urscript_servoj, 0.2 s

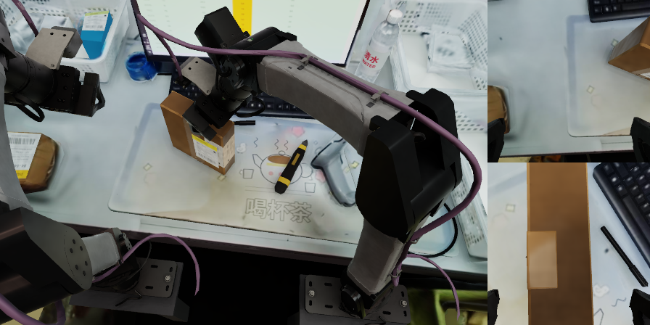R joints 44 104 90 -49 -9 -16, 303 94 183, 21 42 -88, 88 -48 -2, 90. L joints 29 69 78 -75 15 30, 244 317 272, 47 -3 -88, -6 -100 0, 90. Camera -103 -7 709, 50 3 -87, 10 -100 2
servoj([0.7608, 1.8184, 1.5672, -0.8622, -0.1610, -0.2781]) # right
rq_move(0) # right
servoj([0.5091, 1.2088, 1.3647, -1.3064, 0.2544, 0.5173]) # left
rq_move(0) # left

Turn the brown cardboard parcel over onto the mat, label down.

servoj([0.7768, 1.8609, 1.5443, -0.7786, -0.1604, -0.2763]) # right
rq_move(3) # right
